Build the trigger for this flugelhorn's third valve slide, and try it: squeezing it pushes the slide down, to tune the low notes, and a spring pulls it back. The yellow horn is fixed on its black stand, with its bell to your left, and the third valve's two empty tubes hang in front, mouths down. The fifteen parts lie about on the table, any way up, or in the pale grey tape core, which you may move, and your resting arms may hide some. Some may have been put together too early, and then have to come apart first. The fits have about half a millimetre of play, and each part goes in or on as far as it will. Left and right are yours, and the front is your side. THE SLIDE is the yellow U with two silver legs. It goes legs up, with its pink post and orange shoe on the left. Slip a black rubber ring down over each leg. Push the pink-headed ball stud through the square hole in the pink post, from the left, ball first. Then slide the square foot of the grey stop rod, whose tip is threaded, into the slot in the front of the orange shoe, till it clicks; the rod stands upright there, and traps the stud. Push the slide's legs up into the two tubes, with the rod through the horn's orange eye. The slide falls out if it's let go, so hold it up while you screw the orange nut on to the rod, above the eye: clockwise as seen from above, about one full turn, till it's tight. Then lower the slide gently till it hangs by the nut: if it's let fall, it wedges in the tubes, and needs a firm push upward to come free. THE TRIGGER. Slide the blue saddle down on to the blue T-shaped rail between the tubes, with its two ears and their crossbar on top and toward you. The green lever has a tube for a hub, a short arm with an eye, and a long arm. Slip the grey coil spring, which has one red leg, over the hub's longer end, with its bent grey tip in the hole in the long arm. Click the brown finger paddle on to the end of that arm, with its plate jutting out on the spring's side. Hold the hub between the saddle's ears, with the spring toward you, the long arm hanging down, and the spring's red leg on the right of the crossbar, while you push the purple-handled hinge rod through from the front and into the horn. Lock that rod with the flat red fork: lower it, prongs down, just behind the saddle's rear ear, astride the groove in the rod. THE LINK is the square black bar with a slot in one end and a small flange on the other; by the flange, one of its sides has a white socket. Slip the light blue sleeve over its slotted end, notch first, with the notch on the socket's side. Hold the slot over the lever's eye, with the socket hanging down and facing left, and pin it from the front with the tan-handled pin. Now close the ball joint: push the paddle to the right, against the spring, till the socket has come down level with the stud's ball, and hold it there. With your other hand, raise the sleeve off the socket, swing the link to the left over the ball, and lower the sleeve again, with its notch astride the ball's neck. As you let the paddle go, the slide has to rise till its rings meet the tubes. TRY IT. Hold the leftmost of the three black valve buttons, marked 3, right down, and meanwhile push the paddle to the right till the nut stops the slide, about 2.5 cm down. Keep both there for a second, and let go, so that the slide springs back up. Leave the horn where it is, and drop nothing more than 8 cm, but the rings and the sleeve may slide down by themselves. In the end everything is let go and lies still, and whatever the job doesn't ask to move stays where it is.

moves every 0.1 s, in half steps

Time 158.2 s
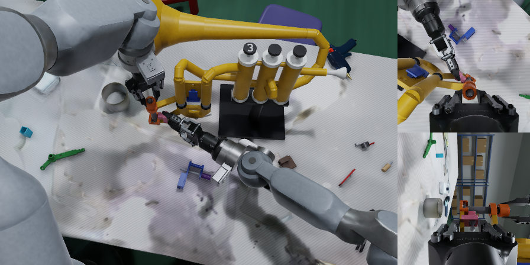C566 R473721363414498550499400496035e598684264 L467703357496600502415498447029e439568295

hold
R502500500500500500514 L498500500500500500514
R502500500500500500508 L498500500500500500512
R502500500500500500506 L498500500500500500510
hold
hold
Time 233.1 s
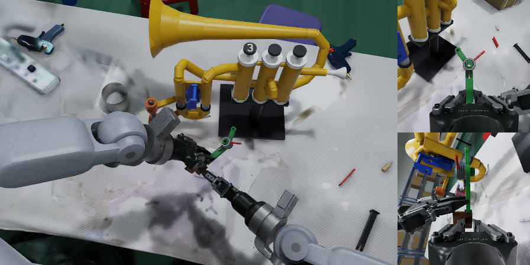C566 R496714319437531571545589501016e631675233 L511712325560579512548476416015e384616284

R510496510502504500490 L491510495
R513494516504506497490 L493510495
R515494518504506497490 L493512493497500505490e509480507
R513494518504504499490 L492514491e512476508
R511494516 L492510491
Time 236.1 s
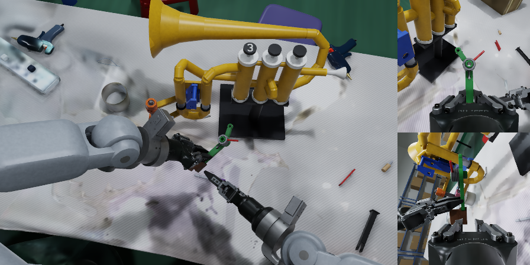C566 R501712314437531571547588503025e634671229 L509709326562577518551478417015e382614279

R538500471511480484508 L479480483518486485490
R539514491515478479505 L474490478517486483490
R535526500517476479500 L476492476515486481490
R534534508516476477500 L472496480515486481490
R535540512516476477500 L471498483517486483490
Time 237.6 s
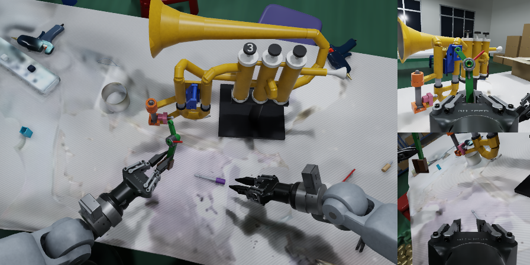C566 R520738313421551536557536574031e639657236 L483701326568517571573492432015e368639229

R519532515515474479500 L459512511518484485490e516570438
R521530517516474477500e491500528 L457514511518484485490e529590408
R519528515516474477500e488500526 L460512513518484485490
R515524516517476479500 L460516515518482485490
R515524514515476481500 L466520514518482485490e561598418
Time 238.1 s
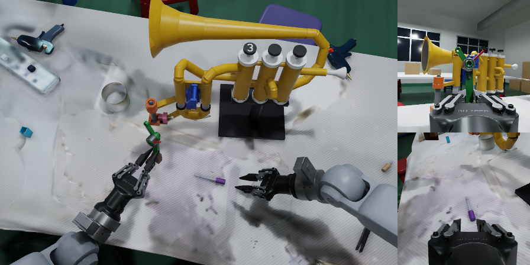C566 R526746316425562525542514590031e636656244 L474702329558494581581492442015e375658213

R512522510513478481500 L471524509514486485490e571596419
R510514510510486486500 L475518508508488490490
R505506505507490491500 L481514509507490495490
R505508503505490493500 L489514506507494493490e550550463
R503504504505492493500 L492520503505496493490e559552455
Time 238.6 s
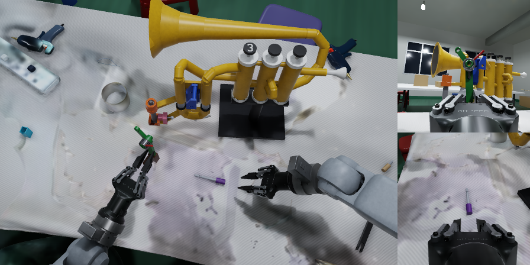C566 R528750317429567521532504595031e635654248 L470705330552483584584490446015e388674201

R503504506505494493500 L487516506503492495490
R503502504505492495500 L487512506504494497490
R500502502503492495500 L492510503503496495490e548534473
R503504504503494493500 L494514503503496495490e561540465
R501502504503496495500 L490510504501494496490
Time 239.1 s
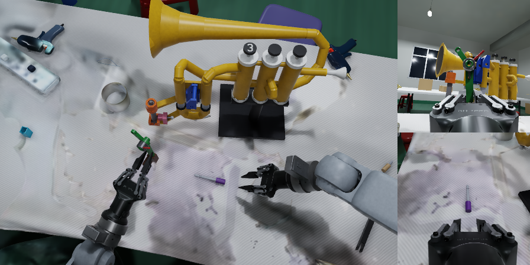C566 R529751317431570520526498597031e634653251 L468709331547478585586488450015e400683193

L490504504
L496498501e513506492
L498498502e513506492
hold
hold
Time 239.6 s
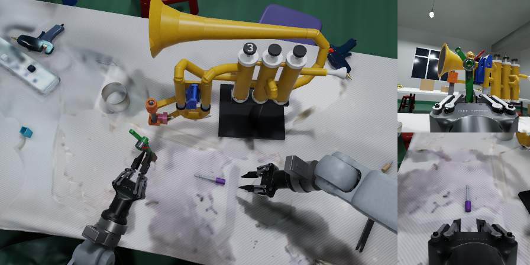C566 R529751318432570520525498597031e633653251 L468709331546477586586488451015e403685192

hold
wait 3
R477514506
R457526511
R453530508
R477520506
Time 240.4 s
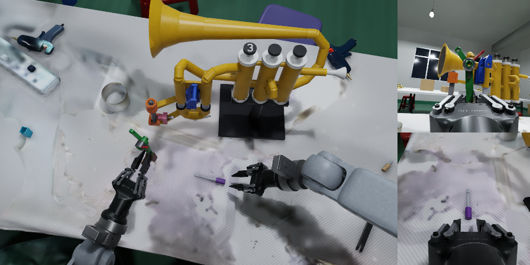C566 R522755319431570519525497597031e629656256 L468709331546477586586488451015e403685192

R485518505
R485520507500500500500
R482520503
R488520502
R490516502
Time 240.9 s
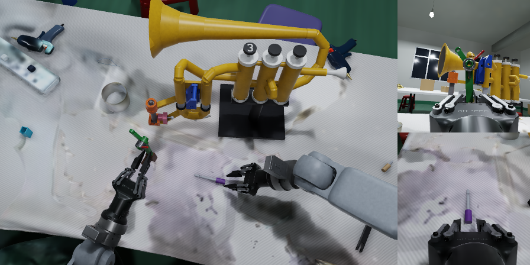C566 R518759321431570519524497597031e626659258 L468709331546477586586488451015e403685192

R490514502
R490514504
R490514502
R492512501
R496508501500500500469
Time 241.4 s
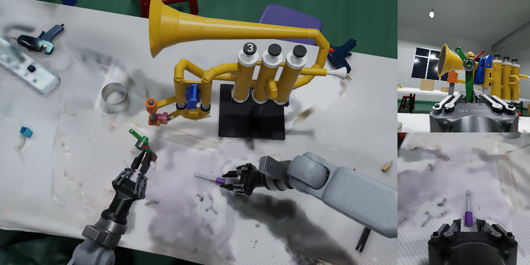C566 R515761321431570519524497597025e624661260 L468709331546477586586488451015e403685192

R500506500500500500469
R502504500500500500480
R502504498500500498485
R502504498500500498485
R502504498500500500485e501508494
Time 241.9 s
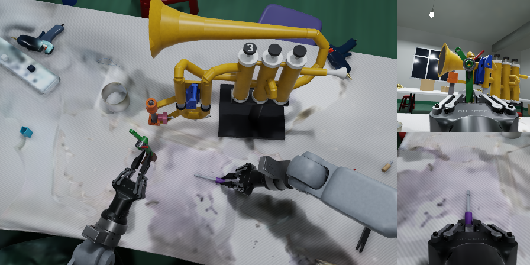C566 R515761322431570519524496597015e624661260 L468709331546477586586488451015e403685192

R502504498e501508494
R504502497
R506502499
R504502499
R504502499
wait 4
R502476500
R502450500498502500490
